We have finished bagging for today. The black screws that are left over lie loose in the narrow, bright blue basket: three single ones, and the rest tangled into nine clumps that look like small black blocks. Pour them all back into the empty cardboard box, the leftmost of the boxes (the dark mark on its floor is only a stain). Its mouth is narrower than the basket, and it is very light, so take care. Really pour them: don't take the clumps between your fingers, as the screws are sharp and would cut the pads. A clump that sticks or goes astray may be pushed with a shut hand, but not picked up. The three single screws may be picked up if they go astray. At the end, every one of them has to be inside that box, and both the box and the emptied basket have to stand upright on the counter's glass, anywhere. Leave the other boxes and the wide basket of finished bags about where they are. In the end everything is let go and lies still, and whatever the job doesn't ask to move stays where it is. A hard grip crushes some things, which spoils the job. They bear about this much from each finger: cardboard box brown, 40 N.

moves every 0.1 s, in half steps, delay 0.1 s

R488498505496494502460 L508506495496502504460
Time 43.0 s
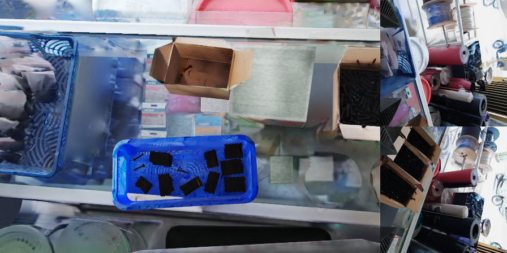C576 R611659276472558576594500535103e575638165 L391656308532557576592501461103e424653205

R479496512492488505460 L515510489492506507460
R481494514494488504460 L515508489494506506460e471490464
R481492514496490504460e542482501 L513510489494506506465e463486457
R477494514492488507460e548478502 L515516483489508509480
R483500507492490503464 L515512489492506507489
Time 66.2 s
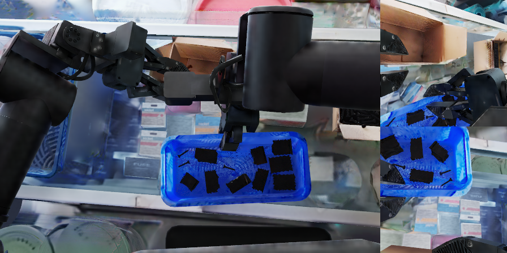C576 R491711284479595478498522598012e570614272 L474701309570571490486500401025e404640234

R500498500500500500488
hold
hold
hold
R504482500500504500498
R508466499500508500498
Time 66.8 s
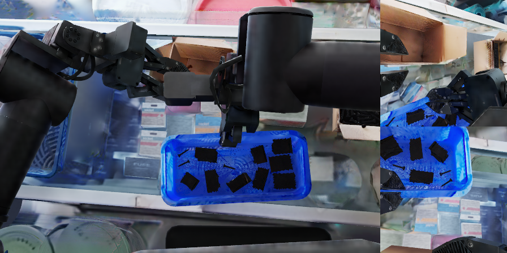C576 R491710283480595478500522597002e572616271 L474701309570571490486500401025e404640234

R510458501500522506498
R512462499501534512498
R519468492499538514498
R521470486499538514498
R523468488499538514498
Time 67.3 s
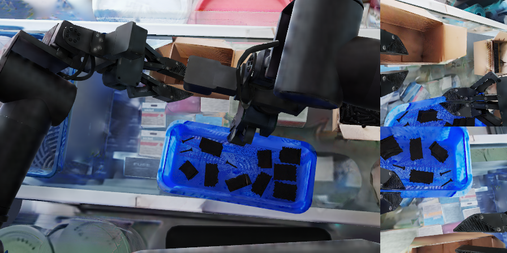C576 R496701284468594488525521595002e582621262 L474701309570571490486500401025e404640234

R523466490501538514498e551536438
R524464504503540514498e548524444
R530464522503540512498
R531460538505540510498
R530458546505540510498
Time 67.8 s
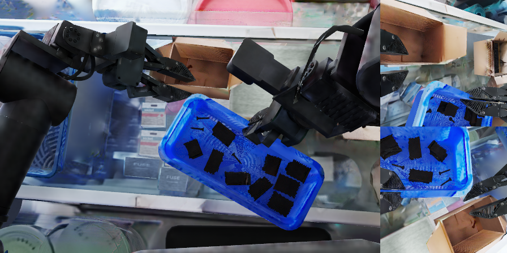C576 R503692287458591504554521581002e593628249 L474701309570571490486500401025e404640234

R522456556505540510498e539484481
R519456559505540510498e542472493
R517456561504530504498
R504452556500522500498
R493444565500520500498
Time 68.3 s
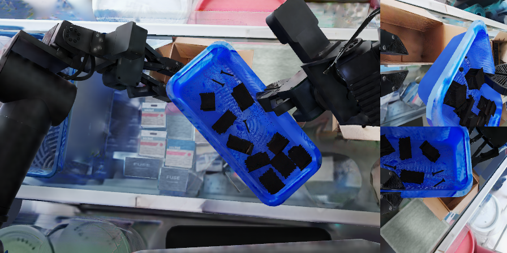C576 R508681300458588520575522562002e597626248 L474701309570571490486500401025e404640234

R487442567502520502498
R485442567500520502498e484466547
R481442568500518500498e480464552
R480438576502518500498
R472434576500520502498
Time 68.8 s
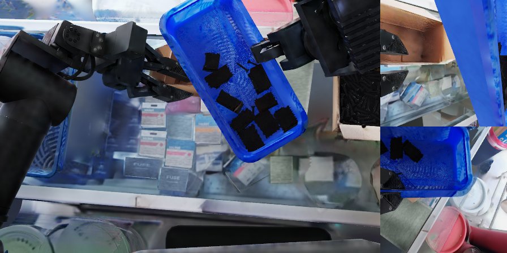C576 R505667318462589527585522548002e592619258 L474701309570571490486500401025e404640234

R466432579498520500498
R460432579500518500498
R472454548502510502498
R487480515
hold
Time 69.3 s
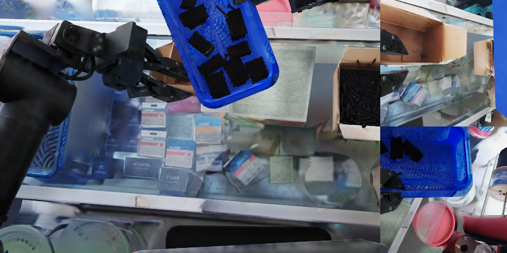C576 R499656332466589531590522537002e584613268 L474701309570571490486500401025e404640234

R496498500
R496498500
R496498500
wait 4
R500498500504502502498 L500500500500502500475
R500498502508502503498 L500500500500502500475
R502502498508502505498 L500498502500500500484
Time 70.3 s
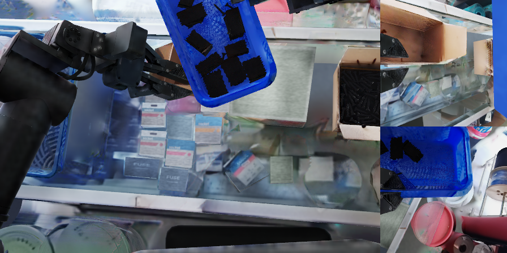C576 R498656332465587533590522537002e584614267 L474701309570571490486500401002e404640234

R504502500510502505498
R502500500510502505498
R502500500510502505498
R492506499510502505498 L500494500500486500499
R484512499510504505498 L498488498500470500499
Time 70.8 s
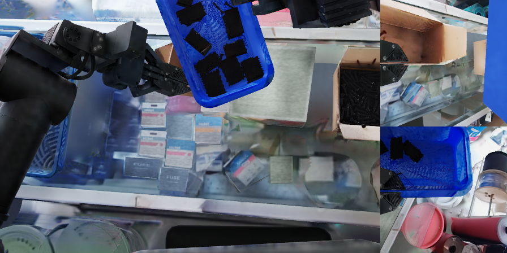C576 R498656332461582542590523538002e587619262 L475701310570571493490500400002e404641231

R478514498510502505498 L491492483500464500499
R474512496510500505498 L488500471500464500499
R476510496510502505498 L488504469500466500499
R476510496510502505498 L490504469498466498499
R476510496510502505498 L490502471498466498499
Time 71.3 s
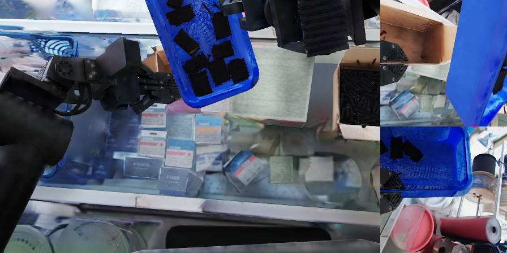C576 R493659333459576551590522538002e586625258 L472699306568571517524501403002e402643215

R475512494510502505498 L492502471498466498499
R475512494509502507498 L492502473500480498499
R475512494507502508498 L494500472e507500461
R478510496507506508498 L490500477
R475510494505508510498 L492498479
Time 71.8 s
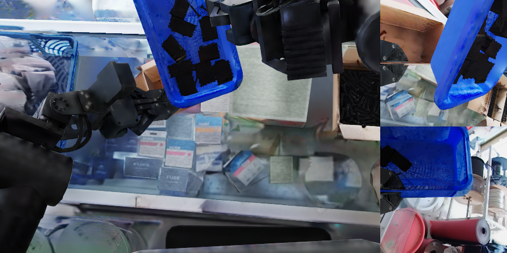C576 R488661334458569558590524537002e585630254 L469700300565571527538500408002e403643202

R475512492503508512498 L490500479
R475510494505508512498 L488500479
R477510494505506510498 L488500481
R477510492505506510498 L488500481
R480508496505508512498 L489500483
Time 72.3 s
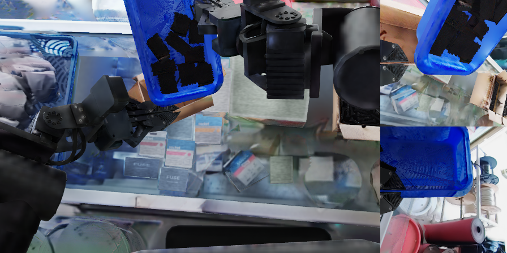C576 R483664334456563564590531531002e582636249 L467700295565571527538500408002e402642197

R479508494503508512498 L489500483
R479506494503508510498 L491498485
R479504494505506510498 L491498485
R485502493505504508498 L493500491
R488504495503506508498 L493500491
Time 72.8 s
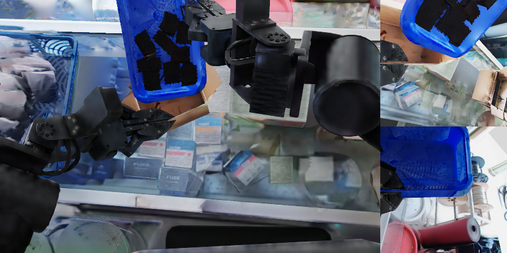C576 R479666334456558569589537526002e579640244 L465700292565571527538500408002e401640193

R486500497505506510498 L493498491
R488502495502504506498 L496498494
R492504495502506506498 L496498494
R490498499505508510498 L496498494
R488502495505506512498 L495498492
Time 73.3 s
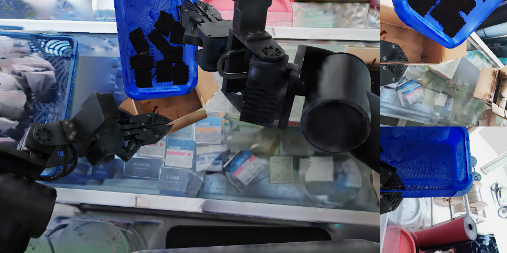C576 R477666334456552573588542522002e577643240 L464700290565571527538500408002e400639191

R488504495505506510498 L495498492
R492502495502506506498 L496498494
R490500495503506508498 L496498494
R492498499505508510498 L496498494
R492500495505508512498 L496498496
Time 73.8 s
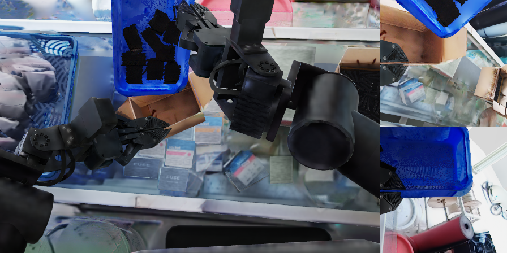C576 R476667334458547577586547518002e574646235 L463700288565571527538500408002e400638189

R489500493505508512498 L496498496
R492500495505508512498 L496498496
R490500495505508512498 L498500496
R492498495505508510498 L498500496
R490498495505506510498e491506489 L498500496
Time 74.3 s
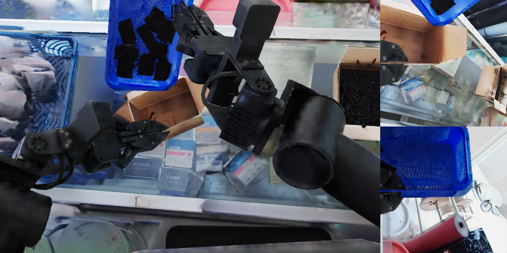C576 R475668334460540582583554514002e571648231 L463700287565571527538500408002e399638188

R492498497507508511498e491504491 L498502498
R492496497507508509498 L498504500
R489496493505508510498 L498506502
R490496495505508512498 L498506500
R492496495505504508498
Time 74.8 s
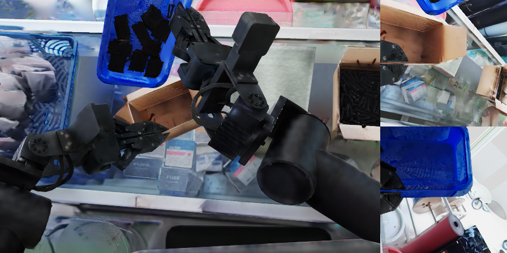C576 R473668335463533587579561510002e568650228 L462701287565571527538500408002e399638188

R496496494
R498492496
R498490498
R498490498
R498490498
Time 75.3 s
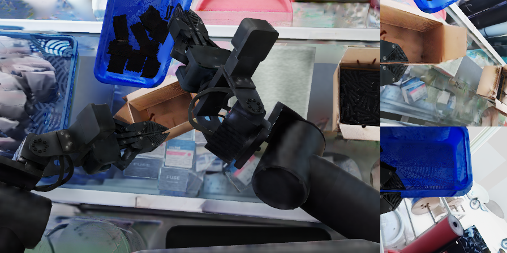C576 R473669334463533587578561510002e567651227 L462701287565571527538500408002e399638188

R498492498
R498496498
hold
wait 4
R490496499505490488498
R478494498510480477498
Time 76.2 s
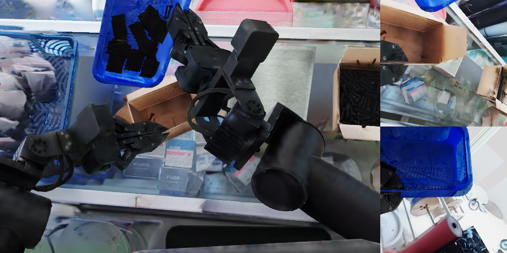C576 R472668333461532586579559514002e568650228 L462701287565571527538500408002e399638188

R480486504516478471498
R485480507518478471498
R487480507518478471498
R486480505518480471498
R484484501518480471498
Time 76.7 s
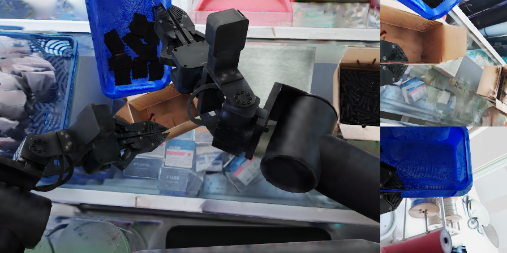C576 R466665333452531582586534537002e573645238 L462701287565571527538500408002e399638188

R482486499518480471498
R482484501518480471498
R480478502518480471498
R480470504520482470498
R478468504520482470498
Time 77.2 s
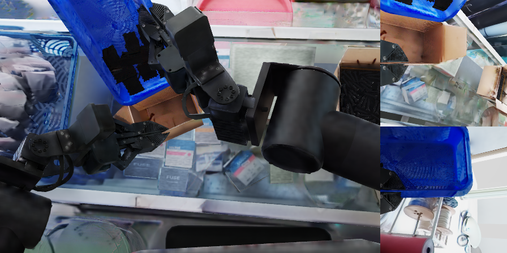C576 R459661331445533577582504557002e574638248 L462701287565571527538500408002e399638188

R476470502520482468498
R476470500520482468498
R476472498518484473498
R478476498518486475498
R484484499513490481498
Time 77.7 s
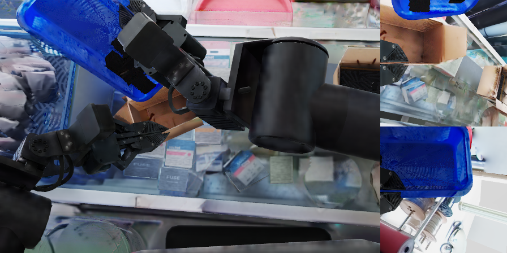C576 R453656329442536573569474568002e572630259 L462701287565571527538500408002e399638188

R488486499513490481498
R488490497516488477498
R504490504509496493498
R523494510501506512498
R539506517495512516498
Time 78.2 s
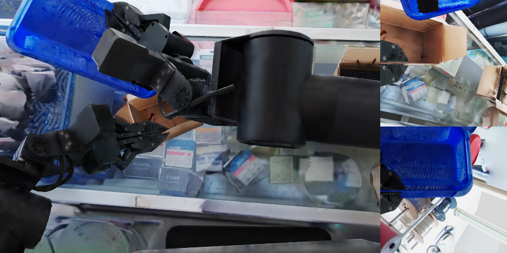C576 R451653328440535572562464570002e572627262 L462701287565571527538500408002e399638188

R539508517495512514498
R535506515494514521498
R537508513492518525498
R535516511493516519498
R533518509493514519498e513532455
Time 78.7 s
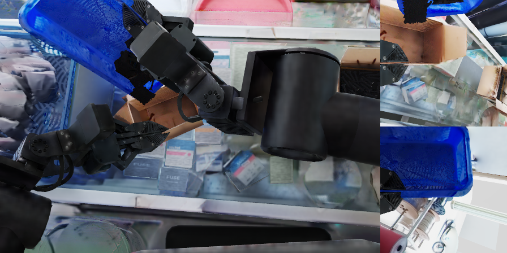C576 R457655329441528576574481564002e577633254 L462701287565571527538500408002e399638188

R535518509492514523498e512536449
R535522507492514523498
R535524507494514521498
R533526505492514521498
R532528503492514521498
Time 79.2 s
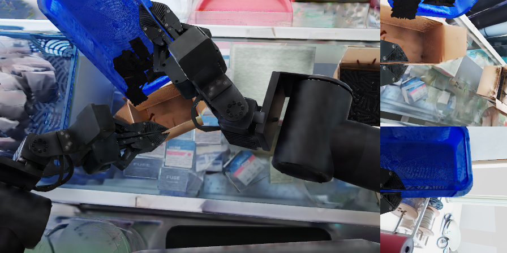C576 R463657329444521580582501557002e579640244 L462701287565571527538500408002e399638188

R532526503490514525498
R535524505490516531498
R527518506493512519498
R522516502491512519498
R527508506490516531498
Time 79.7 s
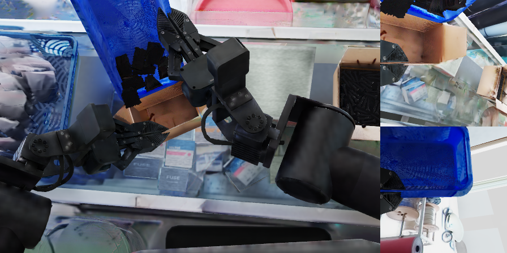C576 R469661330448514585585523548002e578645233 L462701287565571527538500408002e399638188

R528518502489516535498e476528444
R528526498487516533498e471526442
R528530496487516533498
R524530496487516535498
R516530495488514529498
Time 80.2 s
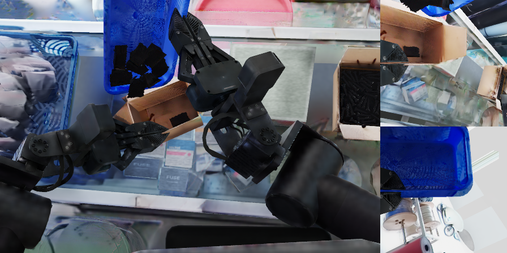C576 R474664329456506590577554533002e572650223 L462701287565571527538500408002e399638188

R507526491492510521498
R491508493502500496498
R480492496512492473498
R480480502515488467498
R484482503515488465498
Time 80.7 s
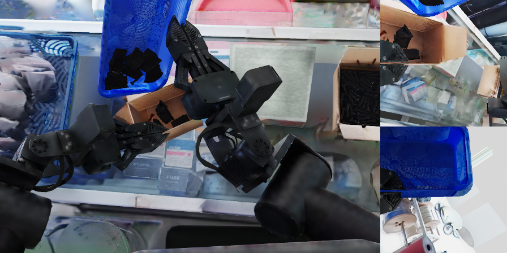C576 R471664327455506589580548537002e570651222 L462701286565571527538500408002e399638188

R486484501517488465498
R486486499517488467498
R486492497515488465498
R484494497515488465498
R482484497517488465498
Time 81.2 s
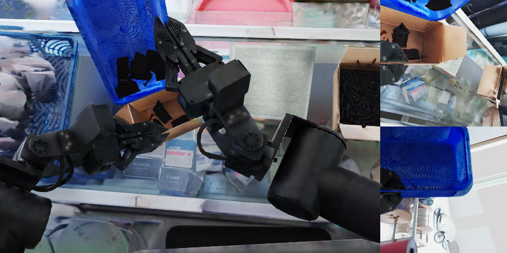C576 R465661326447508584584515552002e576647232 L462701286565571527538500408002e399638188

R482476499517490465498
R480470500517490467498
R478468500517490467498
R478472498517490465498
R478474498517490465498e493482537
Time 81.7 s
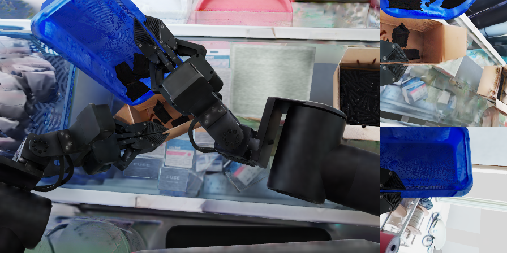C576 R458655323441515579577481561002e578642242 L462701286565571527538500408002e399638188

R480478498518492469498e488486531
R480480496516494473498
R486488497510496479498
R502490504507498491498
R519494509
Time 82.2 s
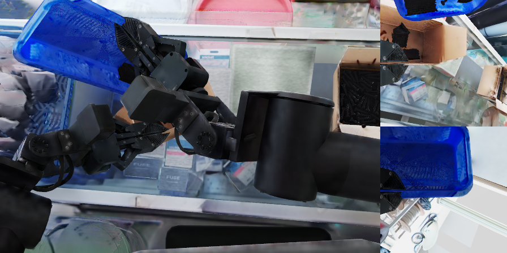C576 R453651321439518577567459562002e576638248 L462701287565571527538500408002e399638188

R533506513499506508498
R535510515494508521498
R537518515492510521498
R537526513490510521498
R535524513490512525498
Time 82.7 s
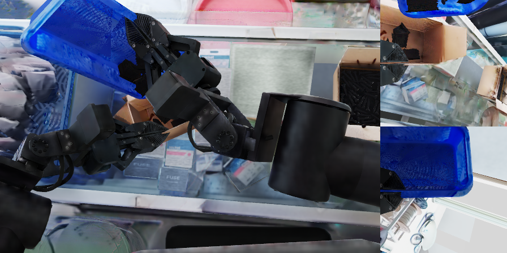C576 R459651323439511579574474561002e580640243 L462701287565571527538500408002e399638188

R533526511490510521498
R533528509489510519498
R533528511492510521498e497522456
R533532509492510521498e492522454
R531532506490510523498
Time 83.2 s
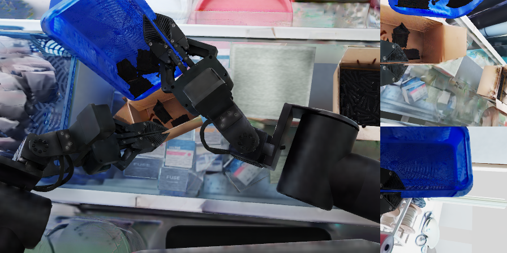C576 R465656324443505582582495557002e580644234 L462701287565571527538500408002e399638188

R527526506490508525498
R525526506490508523498
R519520507493506511498
R519514507493506515498
R523506508492508523498
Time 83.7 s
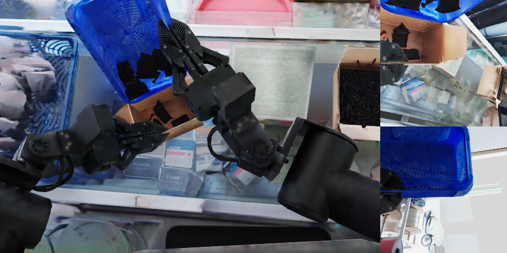C576 R469658325446499584583514554002e577648227 L462701287565571527538500408002e399638188

R521512506490508521498
R518514505489508519498
R518512505492508521498
R516514505491506519498
R514516505493506515498
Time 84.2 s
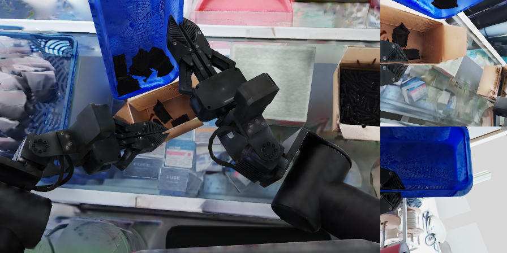C576 R473660325451496587581534548002e574650222 L462701287565571527538500408002e399638188

R514514503495506512498e484508481
R510514501493504513498
R512516503493506513498
R512512503495506510498
R510514501495504510498
